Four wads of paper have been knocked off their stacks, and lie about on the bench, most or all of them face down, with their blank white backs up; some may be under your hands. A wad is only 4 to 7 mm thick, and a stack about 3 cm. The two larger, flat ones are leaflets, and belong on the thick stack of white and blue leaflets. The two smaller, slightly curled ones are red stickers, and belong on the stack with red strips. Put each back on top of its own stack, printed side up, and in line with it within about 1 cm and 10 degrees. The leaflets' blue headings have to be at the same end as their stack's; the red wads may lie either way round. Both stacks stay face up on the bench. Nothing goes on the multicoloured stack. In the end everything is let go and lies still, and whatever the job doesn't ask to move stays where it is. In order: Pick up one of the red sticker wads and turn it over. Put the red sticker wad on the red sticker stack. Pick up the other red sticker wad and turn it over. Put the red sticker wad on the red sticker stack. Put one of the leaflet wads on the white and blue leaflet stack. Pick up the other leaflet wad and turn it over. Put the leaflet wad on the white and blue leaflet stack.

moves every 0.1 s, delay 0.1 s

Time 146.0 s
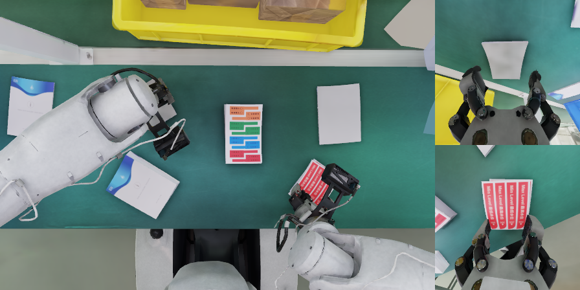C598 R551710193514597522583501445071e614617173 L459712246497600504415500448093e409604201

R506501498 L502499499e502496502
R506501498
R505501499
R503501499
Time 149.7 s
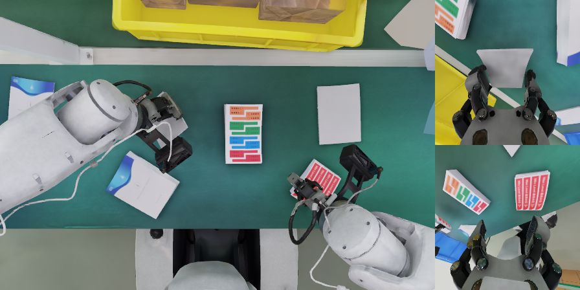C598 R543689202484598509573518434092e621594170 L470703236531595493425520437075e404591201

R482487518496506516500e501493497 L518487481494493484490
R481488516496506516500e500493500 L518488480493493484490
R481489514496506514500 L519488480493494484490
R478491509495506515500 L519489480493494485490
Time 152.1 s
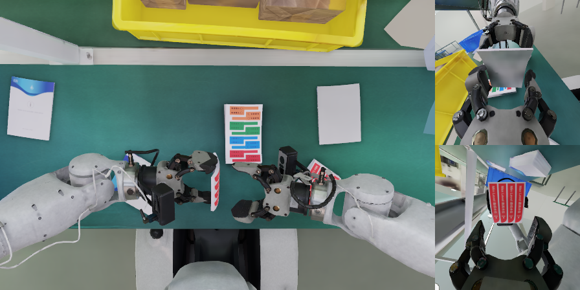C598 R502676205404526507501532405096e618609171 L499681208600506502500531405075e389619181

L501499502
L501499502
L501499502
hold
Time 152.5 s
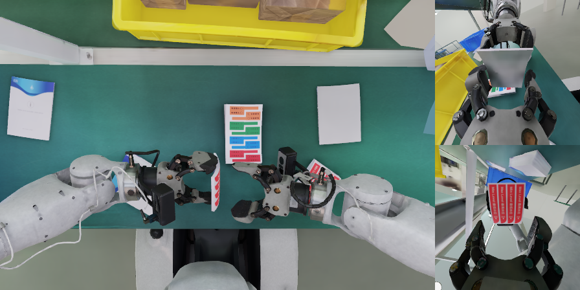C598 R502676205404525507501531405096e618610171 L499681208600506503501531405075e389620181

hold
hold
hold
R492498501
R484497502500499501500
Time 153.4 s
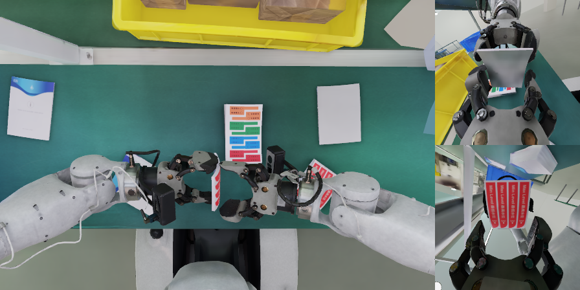C598 R495675206403524507501531405095e615611175 L500680209600506503501531405075e389620181

R500501500500501500460
R500500500500500500461
R500500500500500500474
R501500500500500500478
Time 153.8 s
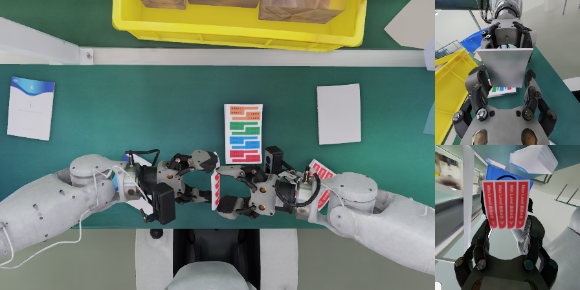C598 R495675206403524507501531405073e615612175 L499680209600506503501531405075e389620181

R501500500500500500478 L500500499500501500520
R501500500500500500478 L500500499500501500520
R509501500500500498490 L491501501499499501516
R517501499501499495490 L481501503498497502500
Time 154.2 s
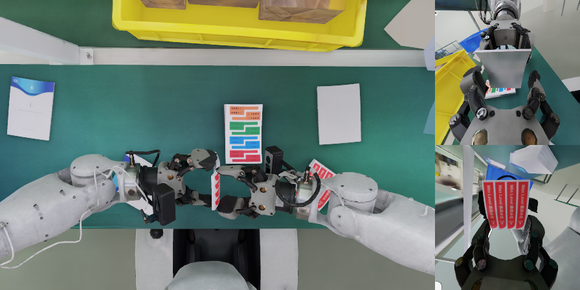C598 R496675206403524507501531405073e615611174 L499680208600505502501530405092e389619181

R524504497502498489490 L474502506495494504500
R527505496503497485490 L472503508493492506500
R527505495503497483490 L470503509492492507507
R527505495503497483490e512490478 L470503509492492507507
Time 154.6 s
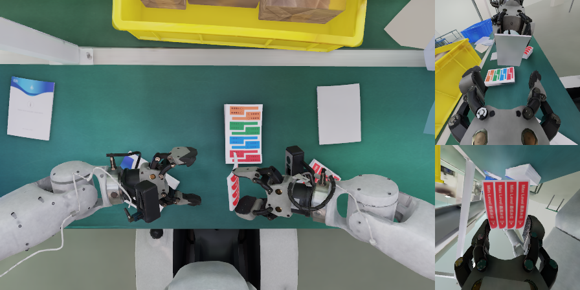C598 R505677204409541504510533406073e620606169 L489682210599512510507523403095e383615177

R526506494503496484490e510493479 L471503510493492508511
R526506495503496484490 L471503509492491507508
R525507493503496483490 L471502510492491507511e483488479
R525507494504496484490 L471504509492492507508e484489479
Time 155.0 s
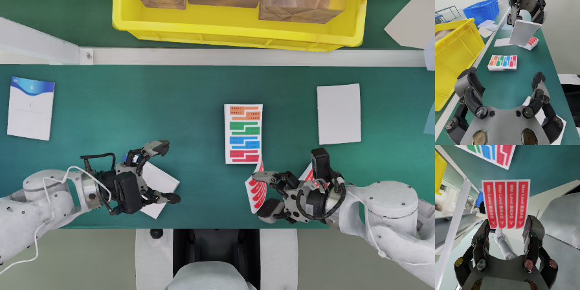C598 R516681202420560501523533408073e624602162 L479683214596523518516514402106e377609171

R524509493503495484490 L471502512493491506500
R525511492503495483490 L471504511493491507500
R524511492503495484490 L471503512493491507500
R523512491503495484490 L472502512492492507500
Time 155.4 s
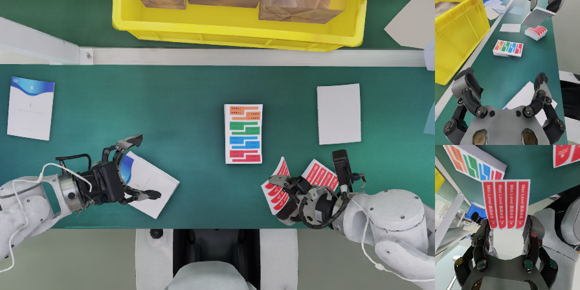C598 R528685200439580501539530413073e625600158 L465686217589537527528503404114e371604163

R523513491503494484490 L472503511492492507500
R522513490503494484490 L472503512493491507500
R522515491503494484490 L471503512493491507500
R520515490502493484490 L472502512493492507500
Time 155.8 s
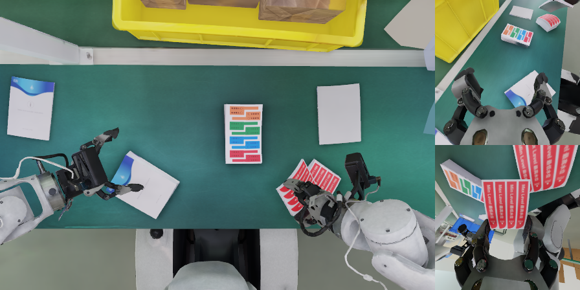C598 R538691197460592502552524418073e625599159 L453689221581549532539494408114e368599158

R519516490503493484490 L472503513493492507500
R517517490503492485490 L472503513494491507500
R515517490502492485490 L471504513494491507500
R513517491503492484490 L472503513493492506500
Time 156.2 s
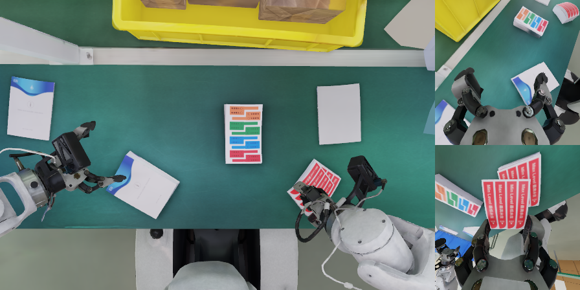C598 R547697195483598504564515425073e623600163 L442692225571561535551489415114e367596154

R510516491504491485490 L471504513493492507500
R507516491504491486490 L470504514493491508500
R505516493505490486490 L471504514493491507500
R504515494505490487490 L471504515493491507500
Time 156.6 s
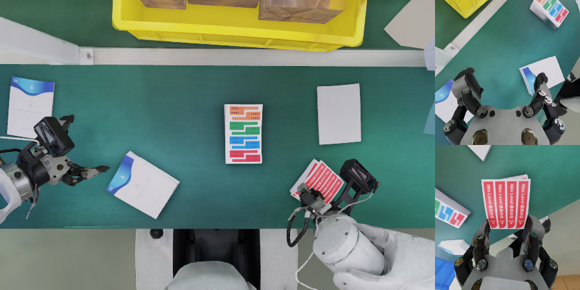C598 R552703194504599512575505434073e618603173 L430695228561572534562484423114e366594153

R503513495504492490490e481506526 L470505514493491507500e499502497
R502512495504493492490e483504522 L470505514494491507500e500503498
R502510498503495495490 L470507512493491507500
R501509497 L471508511492491507500
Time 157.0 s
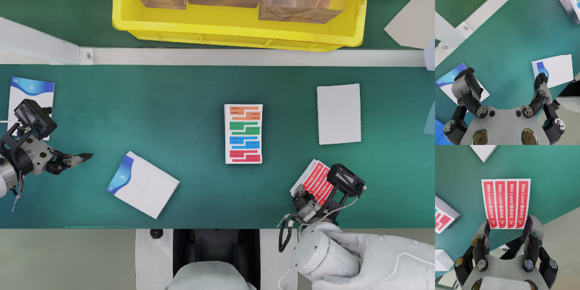C598 R553707193515597521582499442073e611606182 L418698232549581532572483433114e366594153

R501505498 L473507514493492507500
R500502498e496495507 L473507514493492507500
Re495494508 L472507514493491507500
L472507514494491507500
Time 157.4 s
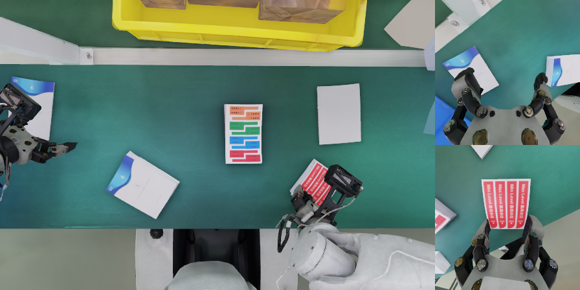C598 R553709192516597521582499443073e610606183 L407702235537589526582483445114e367595156

L474508513493492507500
L475509513493492507500
L477509513493491507500
L478509511493491507500
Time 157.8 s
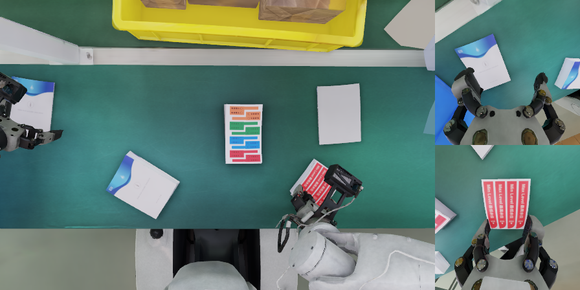C598 R553709192516597521582499443073e609606184 L397705238526594520588485455114e369597161

Re496495505 L482509510493492507500
Re496494506 L484509509493492507500
L491505506496495504500e505509507
L492506504496495504500e505509506
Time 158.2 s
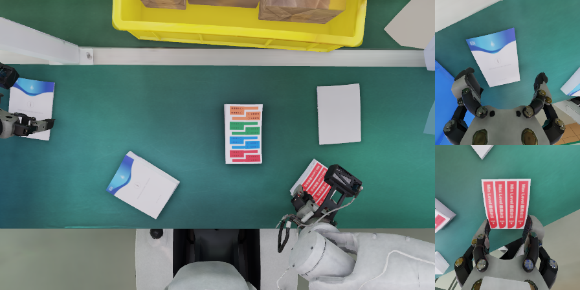C598 R553709192516596521582499443073e608605185 L389710241515598511594490468114e372599168

L492508503495494505500
L494506504496495504500
L495505503496495504500
L495506502495494504500
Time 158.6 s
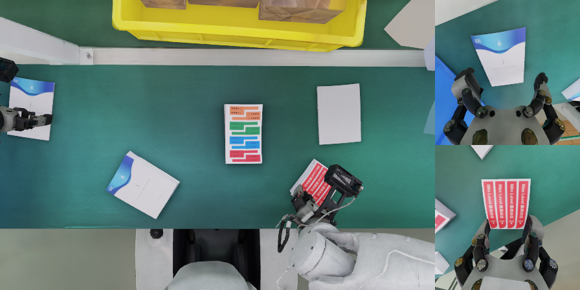C598 R553709192516597521582499443073e608604186 L386712242507600505597494475114e375603171

L497506503495494504500
L497504502497496503500
L498504501497497503500
L497505500496496504500
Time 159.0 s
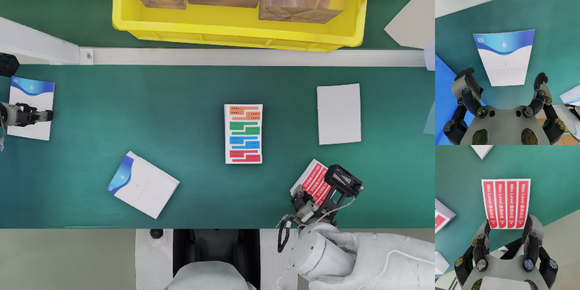C598 R553709192516597521582499443073e608604186 L385715242502600499598498482114e378605175

Re498496503 L499503501498497502500
Re498496503 L499501502
L498500501
hold
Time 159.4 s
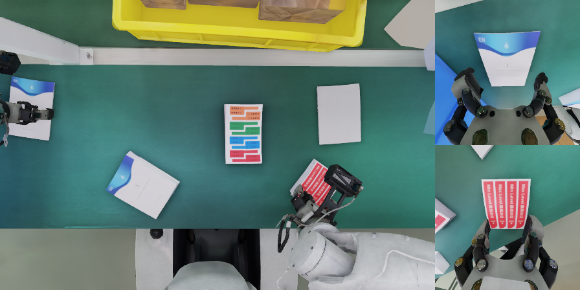C598 R553709192516597521582499443073e607604186 L384716242500600496599500485114e379606177

hold
hold
R500500500500500500520
R500500500500500500520
R500497500500500500516 L501504499
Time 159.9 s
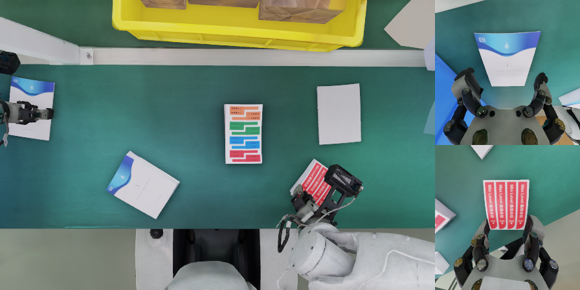C598 R553709192516596521582499443082e607603186 L384716242500600496599500485114e380606177

R500493500 L503508499
R500490500 L503511498
R501490500 L501511498
R500494501 L500507498
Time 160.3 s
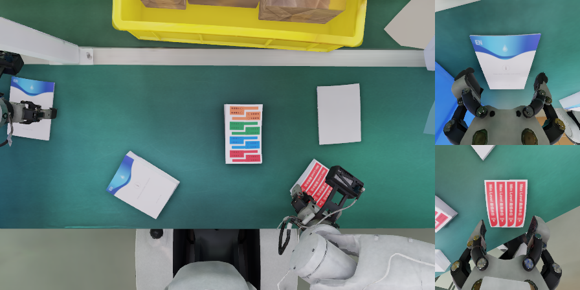C598 R553707192516597521582498443091e608602186 L385718242500600497599500485114e380607178

R500495501 L501504499500500500490
R500493501 L501502500500500500490
R500493501 L500502499499500500494
R500493502 L500501499499500500462
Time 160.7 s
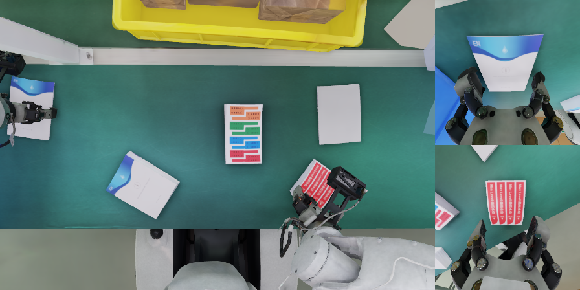C598 R553705192516597520582498443091e609601186 L385720242500600497599500485105e381608178

R500492501e499491502 L500501499500500500462
R499493501e498491503 L501501499500500500475
R499497501 L502502498500501500478
R500499500 L502502498500501500478
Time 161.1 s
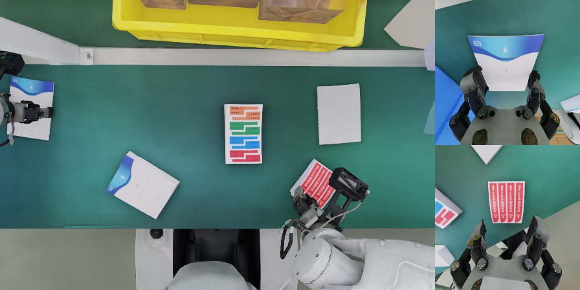C598 R553702192516596521582499443091e609598186 L385720242500600497599500486090e381608178

L502502498500500500478
L501502498
L501502498
L501502498
L501502498
L501502498
R500494501 L504493497500500499490
R501489502500499500500 L506485495501499498490
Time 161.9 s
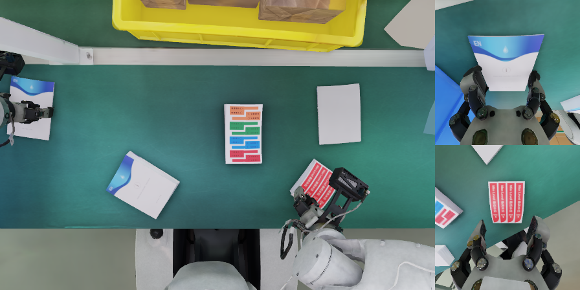C598 R553701192516597521582499443091e609597186 L385719242500600497599500486090e380607177

R503485509499496500500 L513479492505496495490
R504483514499495501500 L519477489507493492490
R506486520500495501509 L522481485507493491490
R507490520499495501509e501476498 L522485485507493491490
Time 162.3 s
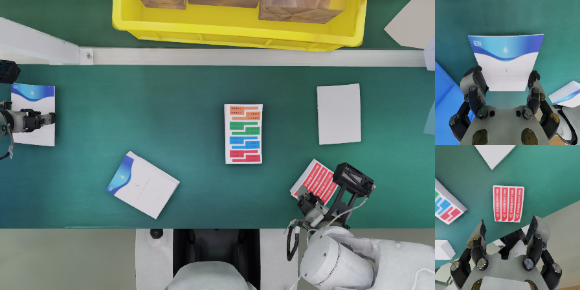C598 R554696195514597520586498449092e612592183 L391712238507600505599493493090e374603170

R509494522499496500513e497474502 L522488483506493491490
R511495525500495499509 L522489483506492491490
R510498523500495500513 L523491482505492491490
R510500522500495500509e494482503 L523492482504492491490
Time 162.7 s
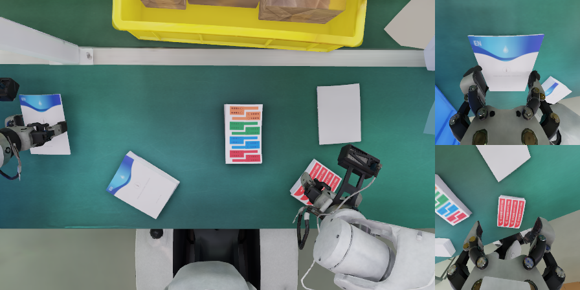C598 R556694203511598518590498456107e612584182 L400707232519597516598480504090e369599159

R510501521499495500506e489478508 L523492482503491491490
R511501523499495499500 L522493482503491491490
R510503522499495499500 L522494481502491491490
R509504522500495500500 L522495481501490492490
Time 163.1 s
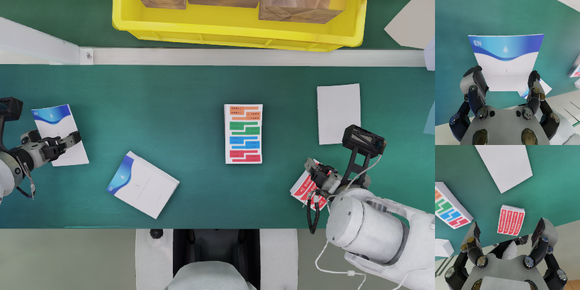C598 R559695212509598517593498463113e609578183 L410704226529592525593467515090e366596152

R509505521499495500500e483483512 L523495481500490493490
R509505521499495500500e480481515 L524496480498490493490
R511505522500494498500 L523497480497489494490
R511506520499495499500 L523498480496489495490
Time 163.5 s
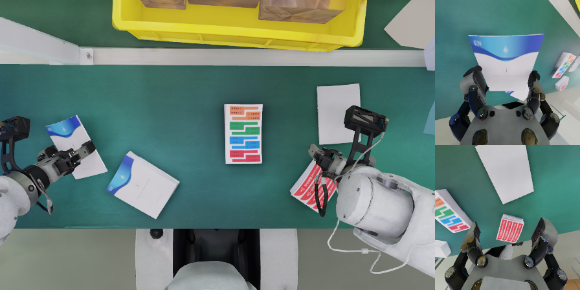C598 R562697220507598516595498470113e604574187 L419703219534589530585457530090e365595148

R509508519498495500500 L524499479494490497490
R509509519499495500500 L524499480493490498490
R508510518499494500500 L526499481493490499490
R508511517499495500500 L526499482493490500490
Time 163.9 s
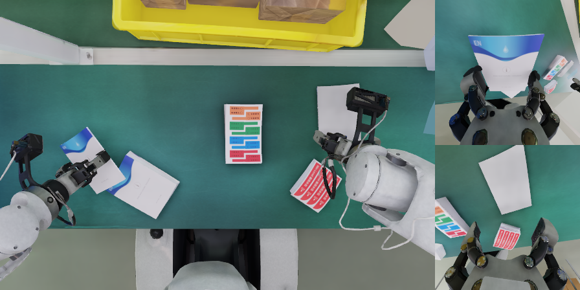C598 R565700227505599515598498478113e600573190 L428702212532590528577458548090e365596148

R507511516499495499500 L527499482492491501490
R506512514498495500500 L526500482492492502490e505519508
R505512512498494500500 L526501483492492503490e507523510
R506511511499494500500 L525503482491492503490
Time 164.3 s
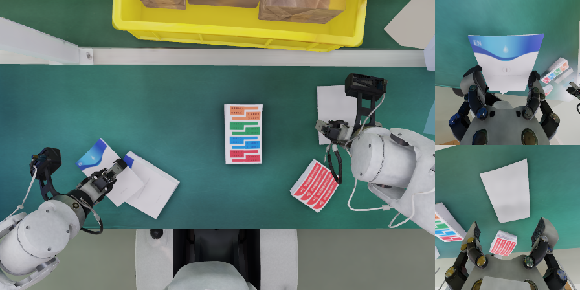C598 R567704234504599513599498486113e597575194 L437703204525594522569467564090e367601152

R505511509499495500500 L523503485492493504490
R505512508498495500500 L521504487492493505490
R503512507498494500500 L519505488492493505490
R503510506499495500500 L516506491493494505490
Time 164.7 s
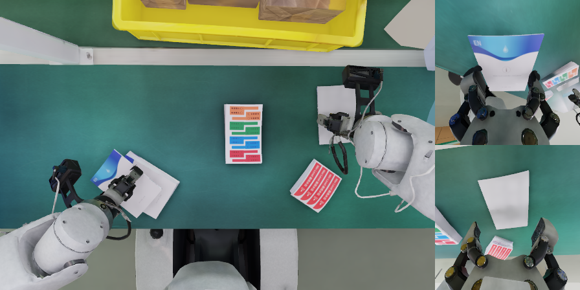C598 R569709237502599511600498494113e594578196 L445705198516598511562481576090e371611159

R501506503 L510504496496497503490e511506519
R501506502499497500500 L508505497496496504490e512502521
R500507502499496500500 L504506498495495506490
R501506502499497499500 L507505498496497504490
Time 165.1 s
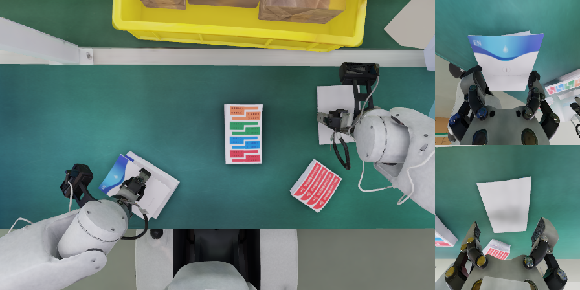C598 R569711239501600510600499499113e592580198 L449707195509600504557492582090e376615166

R500505501499496500500 L504505499497498504490
R499505501499496500500e500506501 L504506498497498503490e510499516
R501506500499497500500 L504506499497498503490e509497516
R499505501499497501500 L501506501
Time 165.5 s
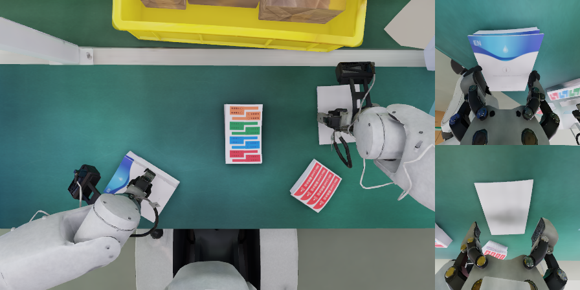C598 R569713239502600508600498505113e591582198 L451709193504600498553499585090e381617172

R499505501499497501500 L501506501
R499503501 L500504500
L501502499e501497504
Le501497504
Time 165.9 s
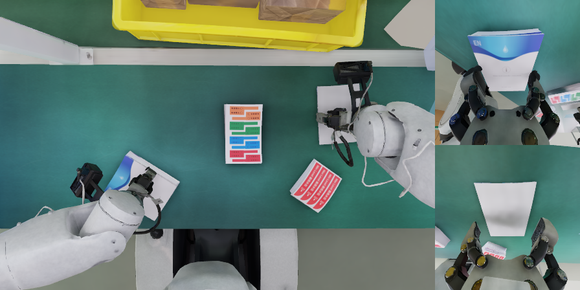C598 R569715239500600507600499507113e591583199 L451711193502600497553501585090e382618174

hold
hold
hold
L500500500500499500520
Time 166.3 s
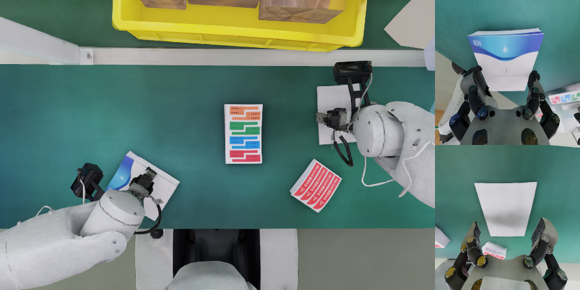C598 R569715239500600507600499508113e591583199 L451711193502600498553501585090e382617175

L500500500500499500520
R499504499 L500496500500500500516
R498507498500499500500 L500492500
R498509498 L500490501e499488506
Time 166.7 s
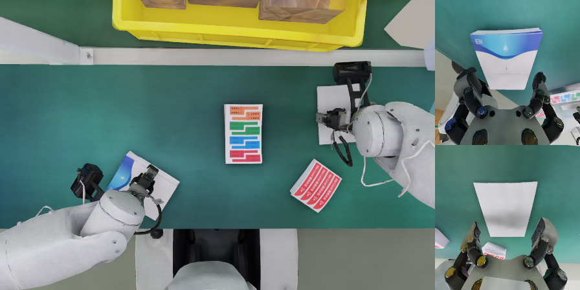C598 R569715239500600507600499508113e591584199 L451711193502600497553501585108e382617175

R498509500 L500490502e499487507
R498506501500500500491 L498491501
R498502502500500500491 L499492500
R498500502500500500494 L499494499
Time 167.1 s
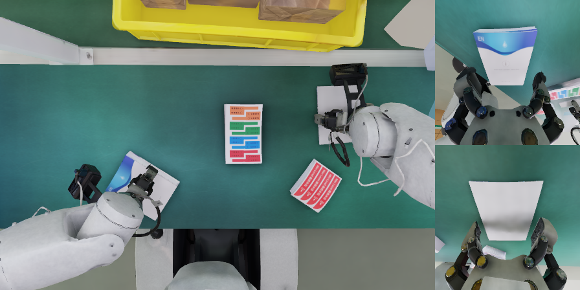C598 R569719239501600507600499509109e590586200 L451707193502600497553501585109e382613177

R498500501500500500461 L499493500
R498500500500500501462 L499492501e499490504
R500500500501500500474 L500493501e500490505
R501501499500500500477 L499497500
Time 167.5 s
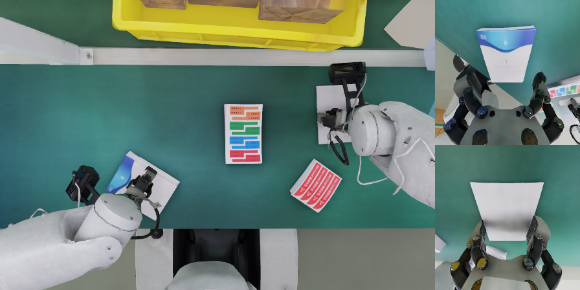C598 R568719239500600507600499509091e590586200 L451704193502600497553501585109e381611177

R501501500500500500477
R501501500500501500477
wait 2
R499493499500500501490 L500495500501500498500
R497484499499500503490 L501490501502501497500
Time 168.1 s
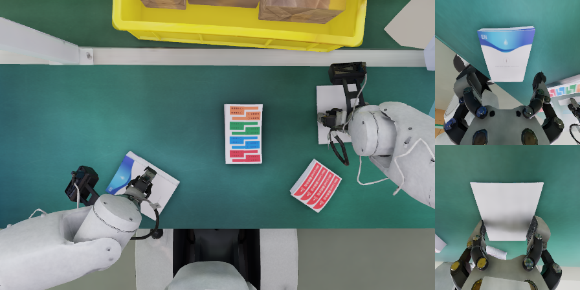C598 R568719239500600507600499509091e590586200 L451704193502600498553501585109e381610178

R487475498498501508490 L504483503504502493500
R479472498497501512490 L507479504505502489500
R474475497497501513490 L510477505506502488500
R474479499497502513490 L513477507506503488500
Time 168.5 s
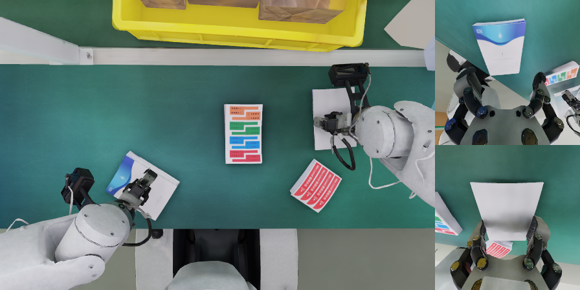C598 R562710237488599502599512508091e594581197 L454697194515599503555489583109e376606172

R474483497496501513490e515503490 L516480508506503488506
R474485498497501513490e515506491 L516484509506502488506
R473487498497502514490 L516488507506502488507
R473488496497502514490 L514490506505503488500e494492491
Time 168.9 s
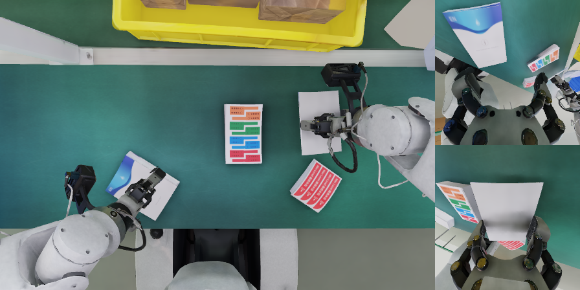C598 R553704235472596497596528506091e598581194 L460690198530595511555474579114e372603167

R474489496497501513490 L515491505505503488500e495493493
R473489496496501513490 L514492507506502489500
R473490497496501513490 L516494506505502489500
R473490497496501513490 L516495505505503488500
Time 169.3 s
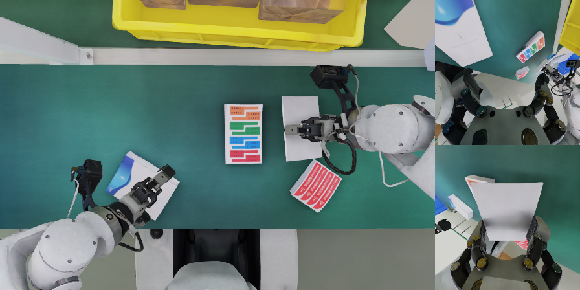C598 R542699232454589492589546502091e600584193 L467686201547586518552457574117e370600163

R473490496496502513490e507515496 L515497506505503488500
R473490496497502513490e507517496 L514498506505502489500
R473491495497501513490 L515498506505502489500
R473491495496501513490 L516498505505503489500
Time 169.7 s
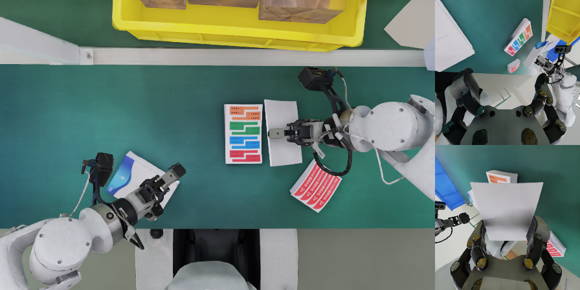C598 R531696230439578488579561497091e602589192 L475683205563574523546441567118e370601162

R473491496496501513490 L515500504505503489500
R472491496496501513490 L515500504505502488500
R472490495496501513490 L514501504504502489500
R473490495496501513490e500520499 L513501503504503489500
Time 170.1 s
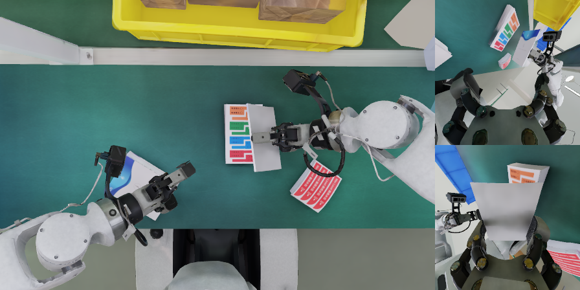C598 R518691227424562484564576491091e601595193 L483681208577558526535427558118e371604162

R474491496496501513490e499522499 L512501503505503488500e504515500
R475491497496501514490 L511503503505503489500e505517500
R477491496496501513490 L511502504505502489500
R477491496496501513490 L511501504505502488500
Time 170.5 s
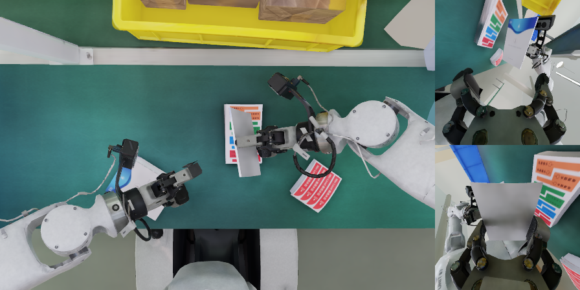C598 R508687225413546481549586485091e600603193 L489681209587541527524417550118e373610163

R480492497497501513490 L510502503505503488500
R483493497497501512490 L508502503505503489500
R490496498498501507490 L504503502503501494500
R491496499498501507490 L504502502503501494500
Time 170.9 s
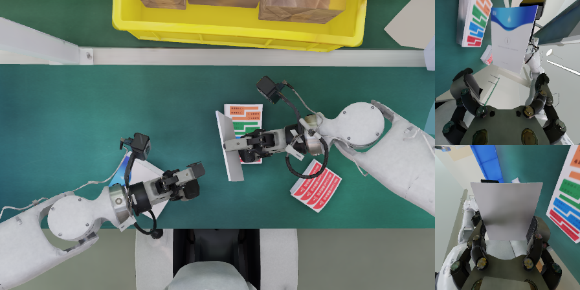C598 R501685223407530480534592480091e598610193 L493680211593525526512410543118e376615165

R490494500497501510490 L506500502504502492500
R491496499497500508490e495517497 L505502502503501494500
R492497500498500507490 L504502501503501494500
R492495501498501509490 L504501501504502492500
